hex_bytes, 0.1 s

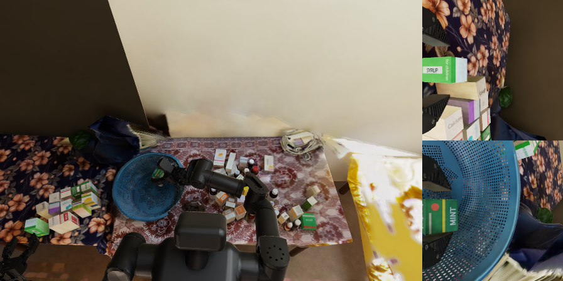R -286 1200 597, -70 64 31, 40 0 92, 63. L -827 1167 265, -24 38 90, 97 0 25, 73. Camera 1305, 1 82 57, 100 -1 0

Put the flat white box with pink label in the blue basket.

82E7FD7868008008006BC800800800800800800524
